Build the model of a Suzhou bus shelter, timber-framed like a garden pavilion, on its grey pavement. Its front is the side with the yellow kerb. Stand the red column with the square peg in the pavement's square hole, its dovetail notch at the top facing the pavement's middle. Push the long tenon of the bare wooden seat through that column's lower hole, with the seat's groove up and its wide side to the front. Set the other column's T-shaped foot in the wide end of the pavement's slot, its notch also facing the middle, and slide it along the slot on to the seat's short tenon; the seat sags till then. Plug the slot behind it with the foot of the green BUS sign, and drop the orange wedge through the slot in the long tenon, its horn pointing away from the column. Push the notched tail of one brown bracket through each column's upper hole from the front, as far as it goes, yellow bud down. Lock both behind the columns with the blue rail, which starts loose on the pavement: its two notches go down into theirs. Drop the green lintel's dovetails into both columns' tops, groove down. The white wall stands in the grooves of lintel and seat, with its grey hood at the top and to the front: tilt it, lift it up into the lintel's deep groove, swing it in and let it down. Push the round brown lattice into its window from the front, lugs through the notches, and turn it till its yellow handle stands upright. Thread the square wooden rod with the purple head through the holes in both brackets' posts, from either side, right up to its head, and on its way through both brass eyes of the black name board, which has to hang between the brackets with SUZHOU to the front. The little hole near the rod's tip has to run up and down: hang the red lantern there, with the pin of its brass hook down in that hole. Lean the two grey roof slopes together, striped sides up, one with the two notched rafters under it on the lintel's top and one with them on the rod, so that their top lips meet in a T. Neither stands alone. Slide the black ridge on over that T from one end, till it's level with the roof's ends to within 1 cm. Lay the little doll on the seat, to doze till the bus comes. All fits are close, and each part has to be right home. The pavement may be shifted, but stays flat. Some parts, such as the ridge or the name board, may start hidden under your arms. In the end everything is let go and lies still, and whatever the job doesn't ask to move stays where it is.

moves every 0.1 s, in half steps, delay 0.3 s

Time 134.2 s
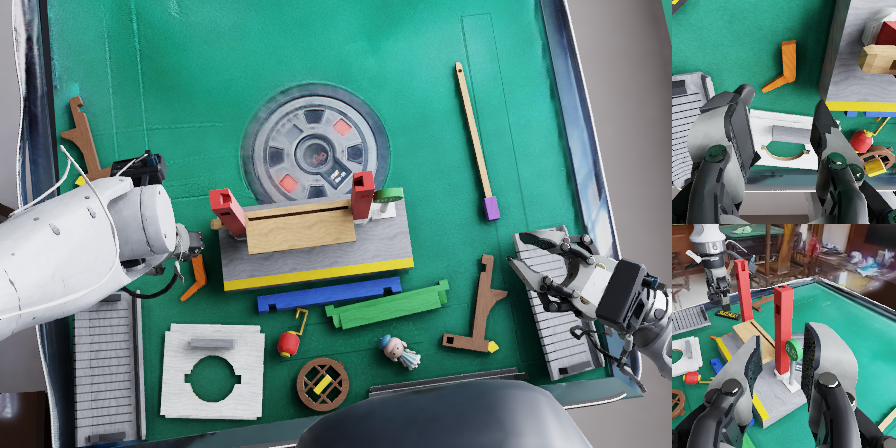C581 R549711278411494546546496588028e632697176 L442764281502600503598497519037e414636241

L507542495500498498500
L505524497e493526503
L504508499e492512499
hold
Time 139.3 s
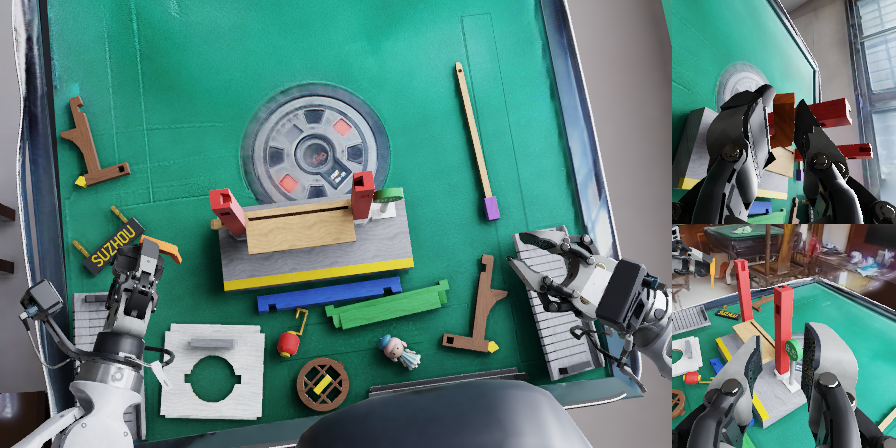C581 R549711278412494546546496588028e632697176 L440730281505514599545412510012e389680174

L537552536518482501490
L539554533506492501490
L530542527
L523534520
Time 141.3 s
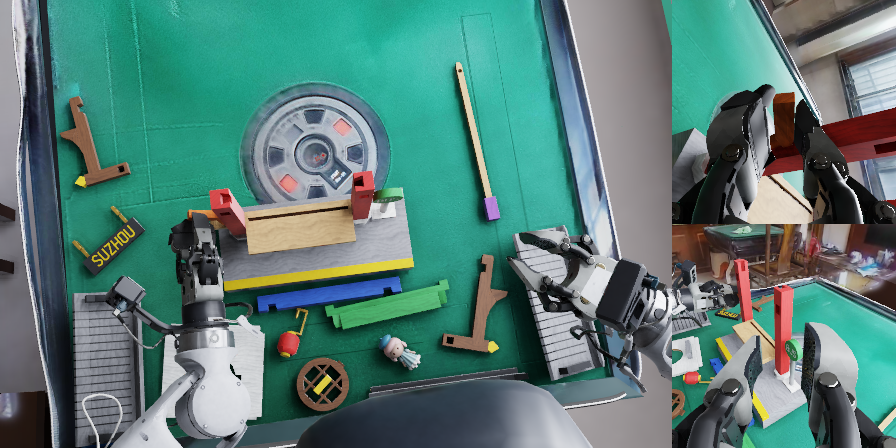C581 R549711278412494546546496588028e632697176 L451747292486513598541411518012e409714174

L500504502
L498506500
L500502500
L500502502
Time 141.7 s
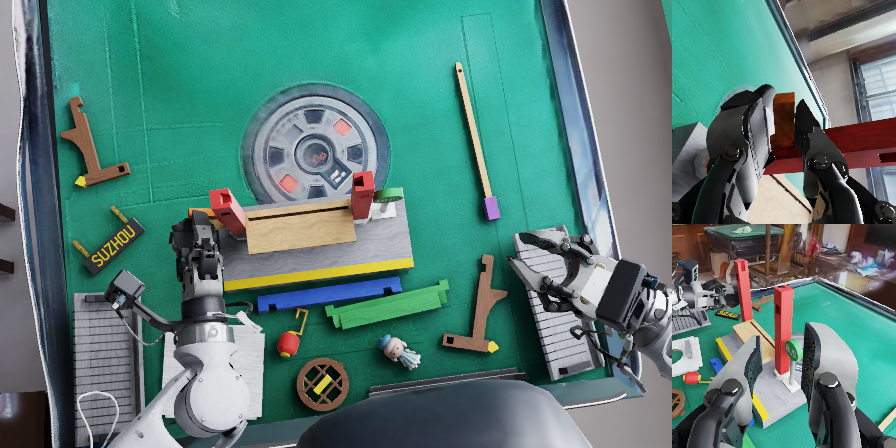C581 R549711278412494546546496588028e632697176 L450748293486517598540411521012e409714174

L500502502502500500490
L500502502
L500502500504500501490
L498500498508500501490
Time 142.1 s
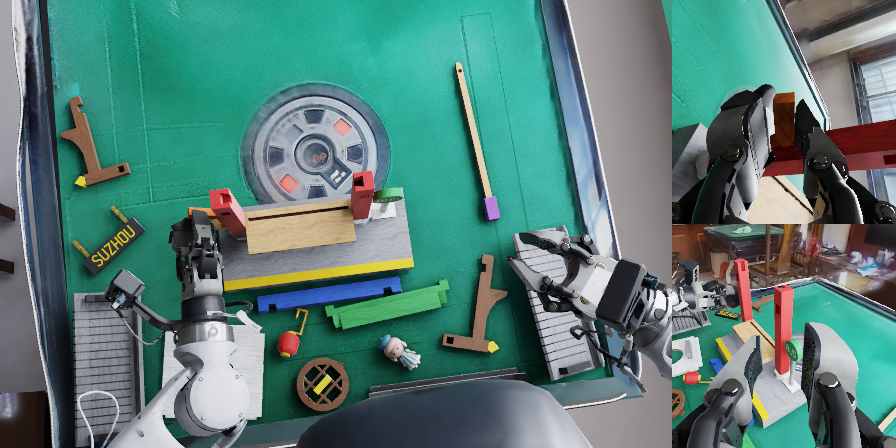C581 R549711278412494546546496588028e632697176 L450748293486516598540411520012e409714174

L499502496508500501490
L499504494508500501490
L499504494506500501490
L499504494506498501490
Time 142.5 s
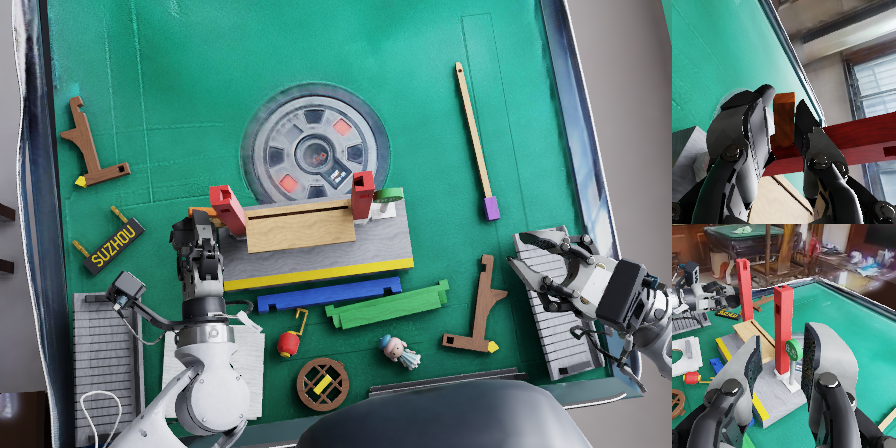C581 R549711278412494546546496588028e632697176 L451748293486511598541410516012e409714174

L499504494508498501490
L499504494506500501490
L499504494506500501490
L499504492508498501490
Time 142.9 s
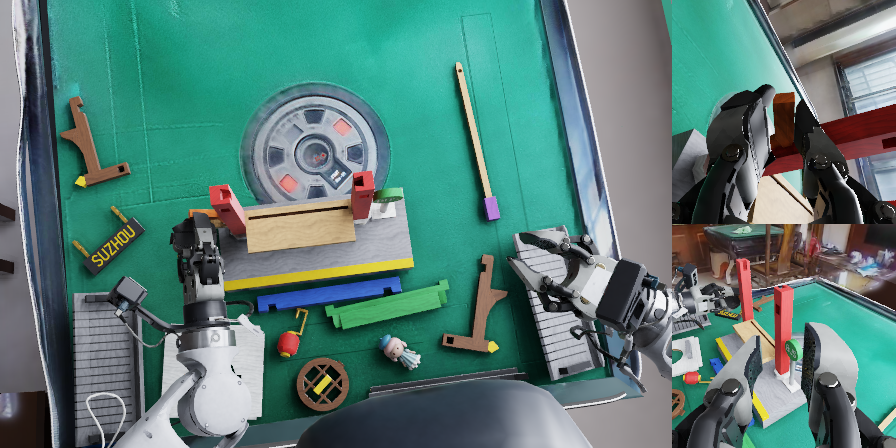C581 R549711278412494546546496588028e632697176 L451748292486505599541409511012e410715174

L499508494
L499508494504500501490
L499506494
L499508494504500501490
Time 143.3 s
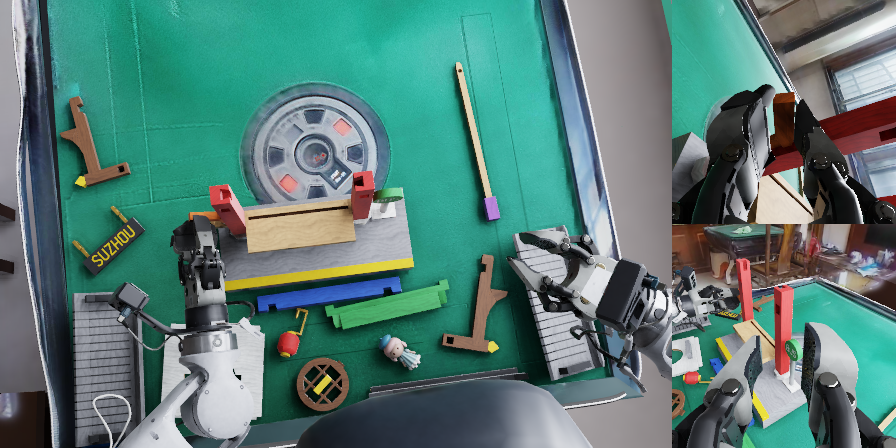C581 R549711278412494546546496588028e632697176 L451748292486500599542409506012e411716174

L499506496
L498506498
hold
hold
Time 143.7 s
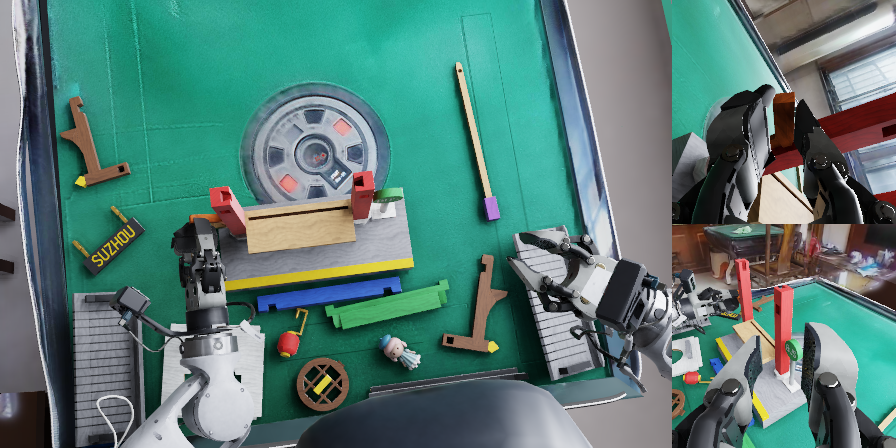C581 R549711278412494546546496588028e632697176 L451749291486497599542409503012e412716174

L500506500
L500512500500498502490
L502516500
L502514502500500502490
L502514502
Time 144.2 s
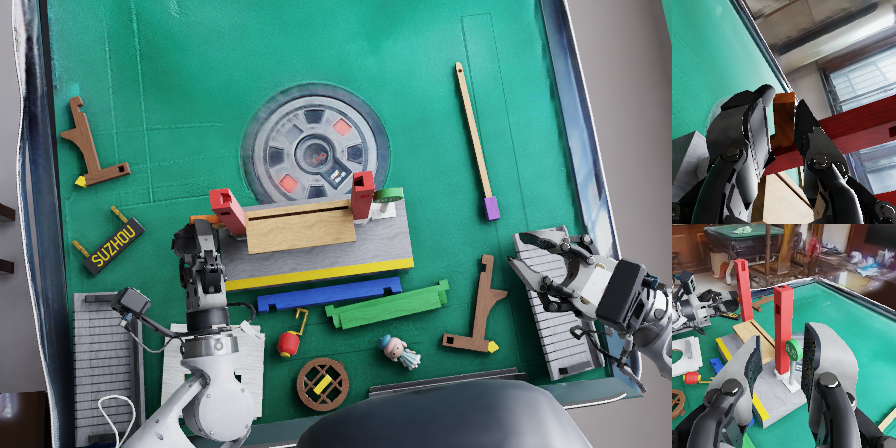C581 R549711278412494546546496588028e632697176 L451750291486497599542409504012e413717174

L502514502500500502490
L502514500
L500512502500500502490
L500510502
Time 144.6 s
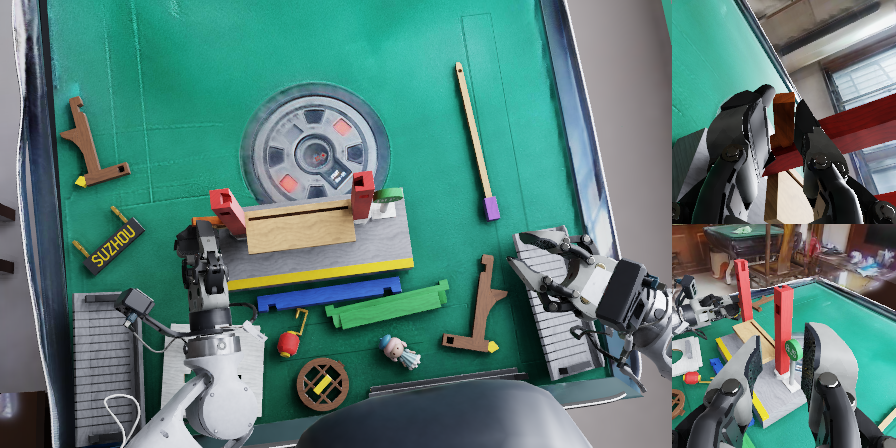C581 R549711278412494546546496588028e632697176 L451754291486498599543410504012e414718175

L500508500
L500506498
L500506498
L500506500
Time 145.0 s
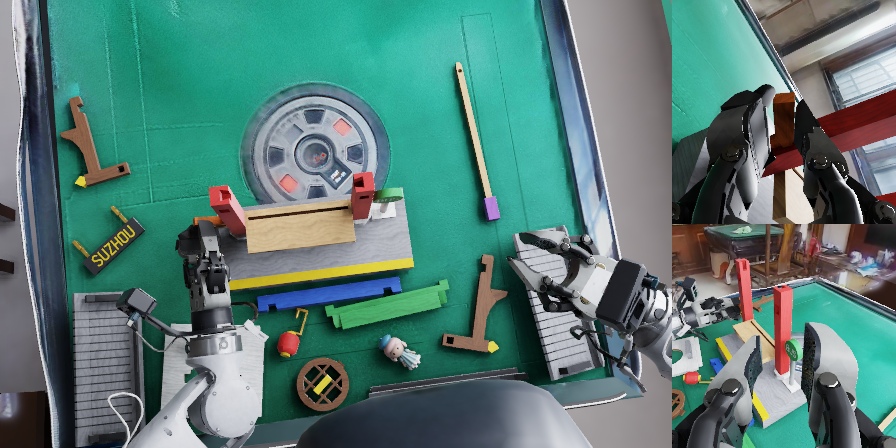C581 R549711278412494546546496588028e632697176 L451754291486497599544410503012e415719175

L500506500
L500506498
L500506498
L500506500
L500506500
L500506498
L500506498
L500506500
L500504500
L500502500
L500502500500500500514
L500502500500500500512
L500502500500500500509
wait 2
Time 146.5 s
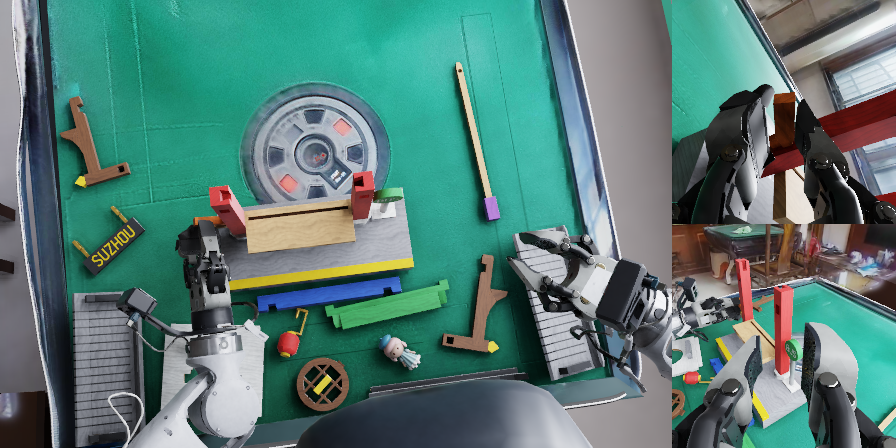C581 R549711278412494546546496588028e632697176 L451755291485497599544410504022e415719175

hold
L503500482
L505500468
L506504462
L505502470
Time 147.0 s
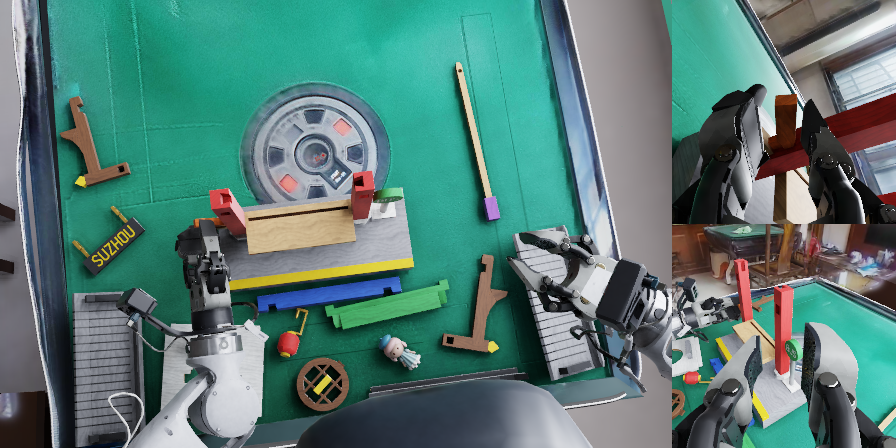C581 R549711278412494546546496588028e632697176 L451754291485496599544410503022e415718174

L504502476
L503502480
L503502482
L503500482
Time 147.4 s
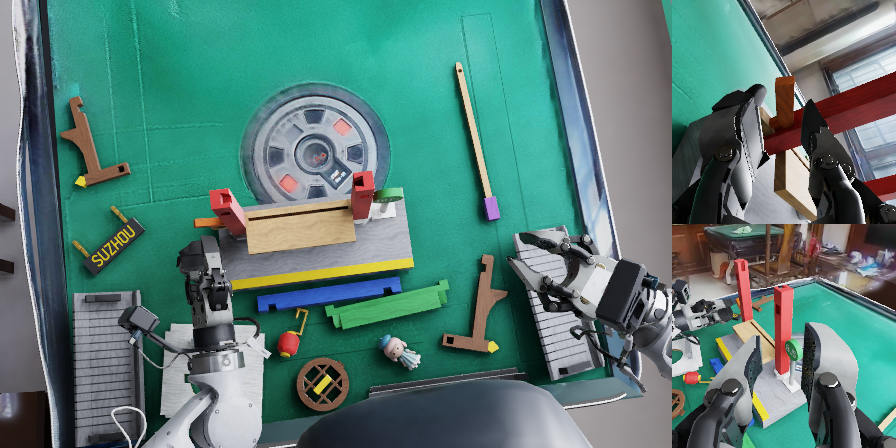C581 R549711278412494546546496588028e632697176 L452755285485496599544410503022e414717171

L503500482
L503502482
L502502488
L501500494
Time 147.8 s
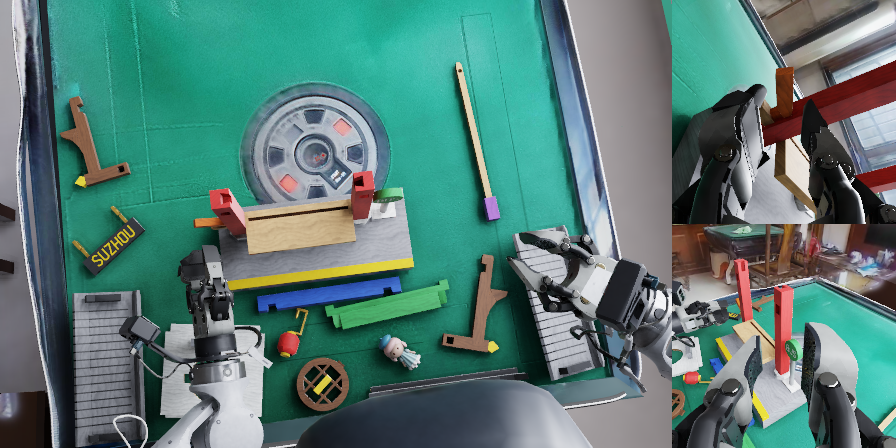C581 R549711278412494546546496588028e632697176 L453755281485497599544410503022e414717170

hold
hold
hold
hold
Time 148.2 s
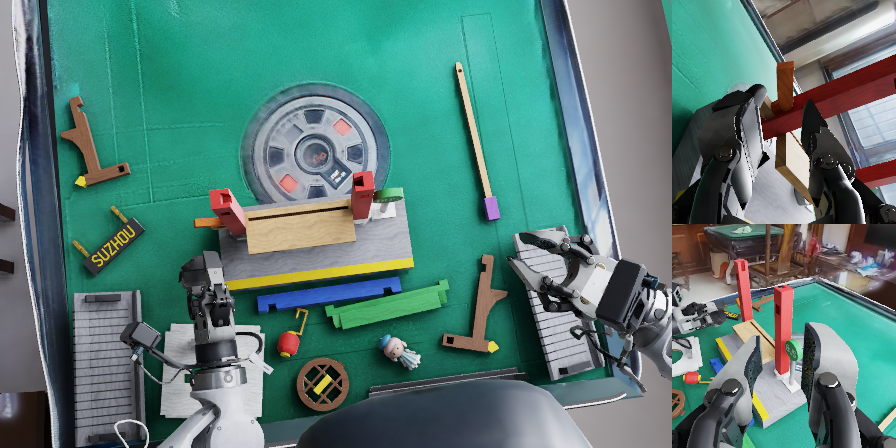C581 R549711278412494546546496588028e632696177 L453755280486497599544410503022e413715169

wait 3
R500502498503492492500 L499496482502508511500
R500504498507484485500 L500492465505516519500
R502508500512476476500 L489484454504522525540
R500512498517468470500e545450574 L482470450506526527540
R503526494520460463512e550432593 L463450451507528532540
R502542488520454455512 L453434454507530534540
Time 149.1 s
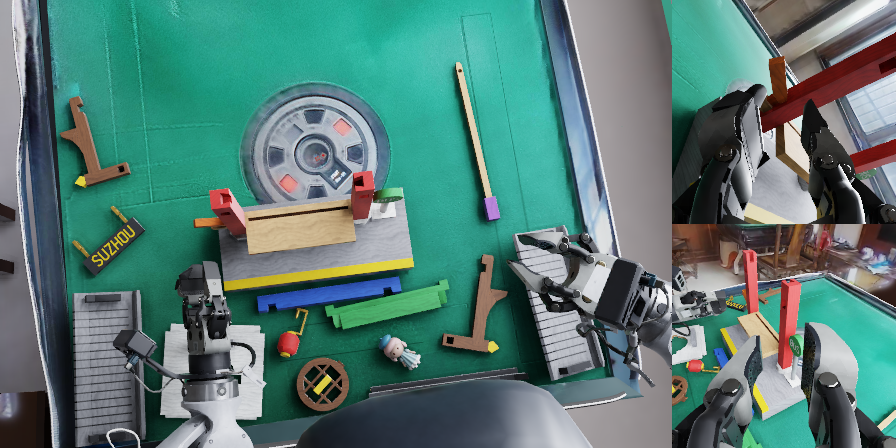C581 R548713277407501536536488593028e635693182 L452753274496493600554416496035e407709167

R504554487520454455508 L443422462509530534540
R505560485522454455500 L440418468509528532540
R507570481520452453500e511386621 L439416476509528532526
R507574479520452453500e492368635 L440416480507528532512
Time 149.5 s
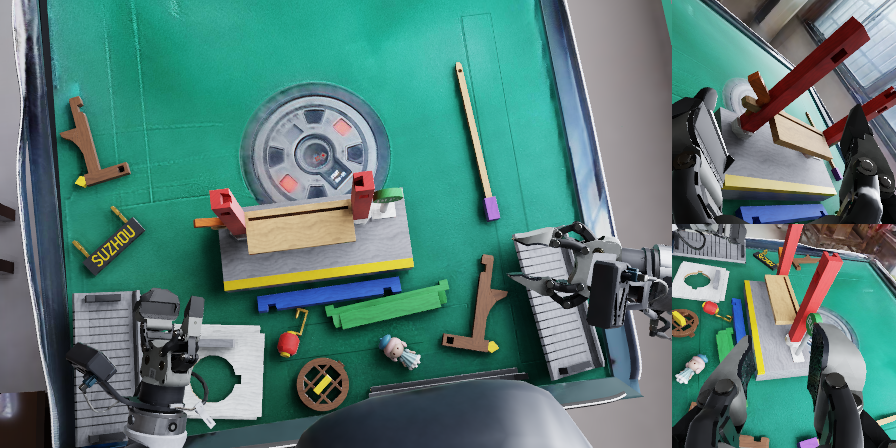C581 R549722274404529506496467594039e642678203 L442738264522488597570433476102e390685170

R503590468518448452500 L438416484507528534500
R511592469518450450500 L439416486507528534500
R509590471518450452500 L441422488508530536500
R507590469518450454500 L445430489508532538500
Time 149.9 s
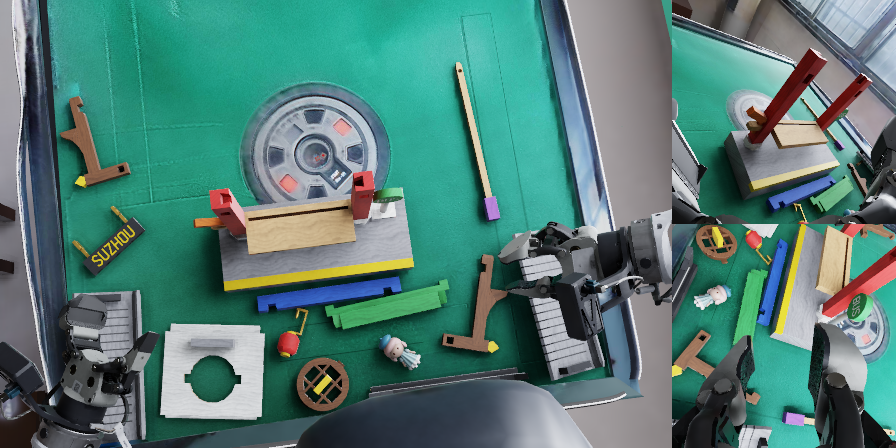C581 R550736270418555485459461582039e641661223 L430722260540489591576449460120e383658178

R505590468520450455500 L452446496508530536500
R501586468520450455500 L464460500509526532500e518450489
R499576469517452458500 L478478500506520525500e507478469
R499570471514454462500 L485484506507514521500
